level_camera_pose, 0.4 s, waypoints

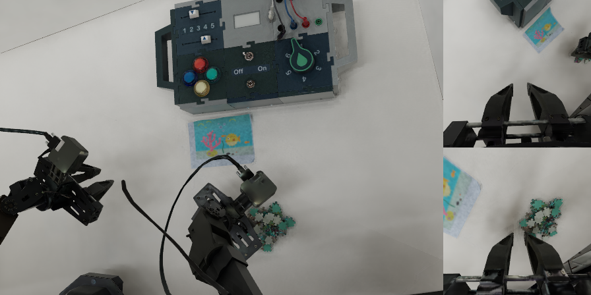R -217 836 -79, 1 100 -2, 68 -2 -73, 21. L -465 722 0, 23 94 24, 78 -3 -63, 30. Camera 859, -29 95 7, 96 29 0
R446709230501600498568498427021 L384680250523594524578497437030

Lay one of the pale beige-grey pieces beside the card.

R453704224508600504575497433029 L384681250523595524578497437030
